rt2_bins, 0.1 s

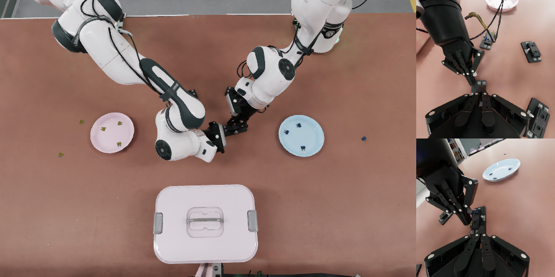R 476 75 22, -43 60 -68, 90 24 -36, 0. L 436 95 48, 12 -45 -88, -97 -26 0, 3. Camera 869 28 1034, -35 -3 -94, -1 100 -2

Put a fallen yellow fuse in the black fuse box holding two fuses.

0 127 128 128 128 128 128 254 128 128 127 128 128 128 255
